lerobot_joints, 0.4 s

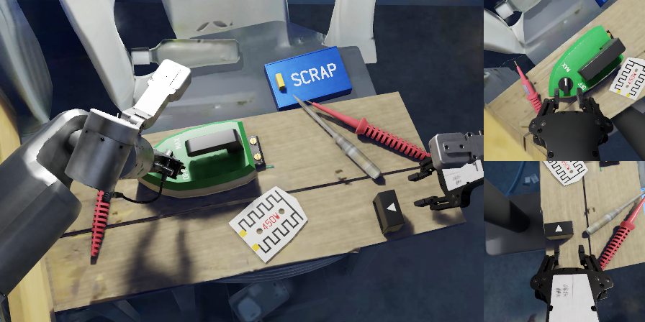R joints 87 78 -115 -94 42 -3 55, 354 -267 128, 5 65 -76, 100 -8 0, 34. L joints -77 40 85 -95 -112 63 33, 475 110 165, 26 -21 -94, -62 -79 1, 31. Camera 124 68 1119, 32 -7 -95, -22 -97 0
{"right_j1.pos": 86.8, "right_j2.pos": 77.5, "right_j3.pos": -114.8, "right_j4.pos": -93.9, "right_j5.pos": 41.7, "right_j6.pos": -3.4, "right_j7.pos": 55.2, "right_grip.pos": 48, "left_j1.pos": -77.0, "left_j2.pos": 40.4, "left_j3.pos": 85.2, "left_j4.pos": -95.0, "left_j5.pos": -111.9, "left_j6.pos": 63.4, "left_j7.pos": 33.0, "left_grip.pos": 45}

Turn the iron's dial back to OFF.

{"right_j1.pos": 87.0, "right_j2.pos": 77.5, "right_j3.pos": -115.2, "right_j4.pos": -95.0, "right_j5.pos": 39.6, "right_j6.pos": -5.2, "right_j7.pos": 56.7, "right_grip.pos": 48, "left_j1.pos": -80.4, "left_j2.pos": 40.8, "left_j3.pos": 89.6, "left_j4.pos": -95.2, "left_j5.pos": -112.8, "left_j6.pos": 60.9, "left_j7.pos": 31.2, "left_grip.pos": 45}
